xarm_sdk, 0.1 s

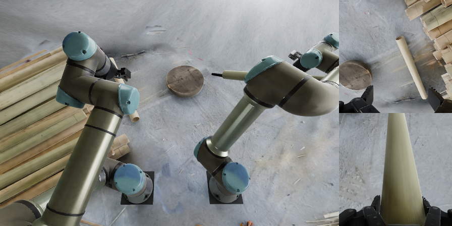R 559 -627 316, 16 15 -97, 65 -76 -1, 65. L 374 279 548, 46 1 -89, -1 100 0, 87. Camera -162 35 1107, 54 2 -84, 0 -100 -2
right.set_servo_cartesian([559.4, -627.3, 315.8, -179.5, -13.0, 40.7])
right.set_gripper_position(629)
left.set_servo_cartesian([373.9, 278.6, 548.1, 179.8, 27.7, -179.7])
left.set_gripper_position(847)

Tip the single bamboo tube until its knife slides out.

right.set_servo_cartesian([509.1, -671.4, 305.8, -179.6, -16.8, 40.7])
right.set_gripper_position(233)
left.set_servo_cartesian([377.1, 279.6, 544.2, 179.3, 27.7, -181.3])
